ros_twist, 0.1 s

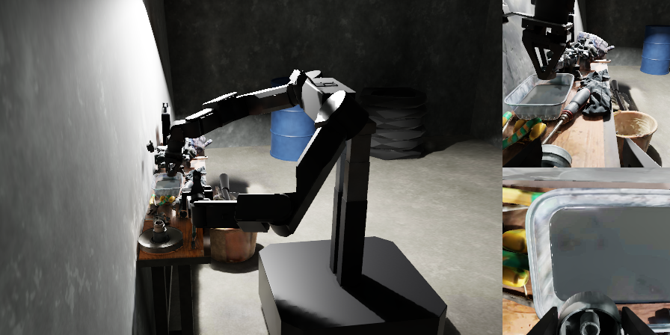R 652 -210 94, 19 0 -98, -2 -100 0, 38. L 570 30 116, 3 -100 6, -100 -4 0, 51. Base. Camera 621 1688 796, -14 -93 -34, -99 15 0

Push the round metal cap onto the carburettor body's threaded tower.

right_twist: {linear: {x: -0.008, y: 0.038, z: 0.076}, angular: {x: 0.63, y: -0.07, z: -0.02}}
right_gripper: {position: 0.022}
left_twist: {linear: {x: 0.005, y: -0.050, z: 0.013}, angular: {x: -0.07, y: -0.02, z: 0.01}}
left_gripper: {position: 0.051}
cmd_vel: {linear: {x: 0.000, y: 0.000}, angular: {z: 0.01}}
